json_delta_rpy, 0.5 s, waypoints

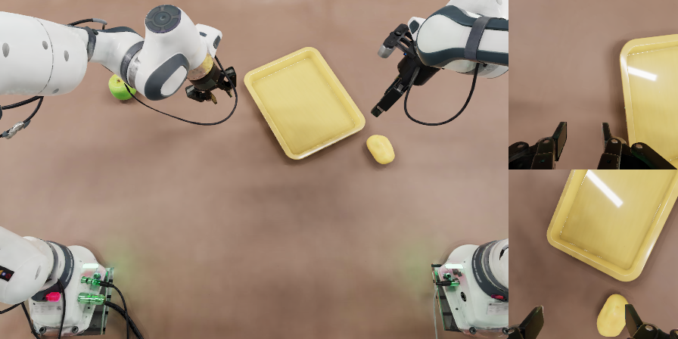R 389 -283 200, -17 34 -93, 77 -55 -34, 84. L 458 127 137, 10 -23 -97, 31 -92 25, 39. Camera -94 17 1029, 35 2 -94, 0 -100 -2

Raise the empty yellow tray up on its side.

{"right": {"position": {"x": 11.1, "y": 28.3, "z": 21.7}, "rotation": {"roll": 7.1, "pitch": 1.7, "yaw": 7.0}}, "left": {"position": {"x": -16.0, "y": -68.4, "z": -22.6}, "rotation": {"roll": -3.5, "pitch": -0.2, "yaw": 5.1}, "grip": 0.47}}
